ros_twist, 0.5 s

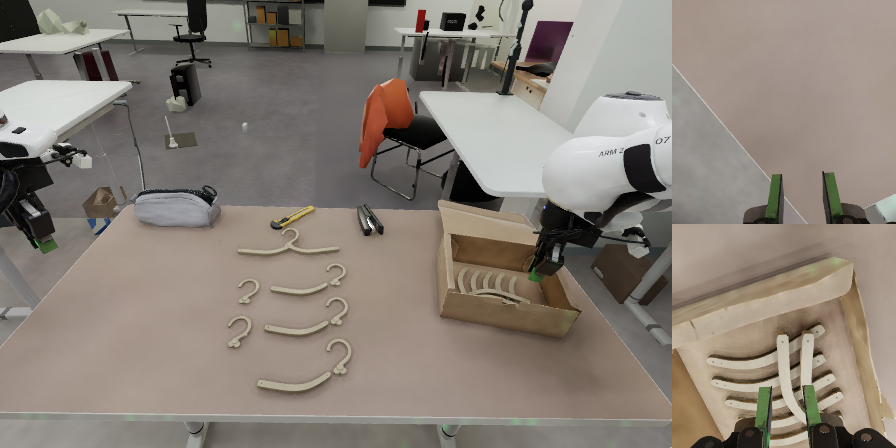R 398 -413 108, 0 0 -100, -90 45 0, 20. L 374 506 182, 0 0 -100, -51 -86 0, 29. Camera -75 4 577, 80 -2 -60, 0 -100 3

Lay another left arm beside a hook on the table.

right_twist: {linear: {x: 0.002, y: -0.004, z: -0.059}, angular: {x: 0.00, y: 0.00, z: -0.01}}
right_gripper: {position: 0.020}
left_twist: {linear: {x: 0.000, y: 0.000, z: 0.000}, angular: {x: 0.00, y: 0.00, z: 0.00}}
left_gripper: {position: 0.029}
